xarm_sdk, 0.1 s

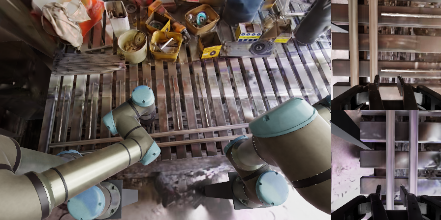R 251 -564 67, -1 0 -100, 100 3 -1, 40. L 319 107 76, 0 0 -100, 100 3 0, 39. Camera 13 50 976, 39 -3 -92, -7 -100 0
right.set_servo_cartesian([251.3, -563.6, 67.5, -179.6, 0.1, 91.9])
right.set_gripper_position(388)
left.set_servo_cartesian([319.3, 107.2, 76.4, 179.8, 0.0, 91.7])
left.set_gripper_position(375)

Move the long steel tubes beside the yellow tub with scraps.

right.set_servo_cartesian([251.1, -563.8, 67.6, -179.5, 0.1, 91.9])
right.set_gripper_position(381)
left.set_servo_cartesian([268.1, 51.0, 72.3, 179.9, 0.0, 91.6])
left.set_gripper_position(381)
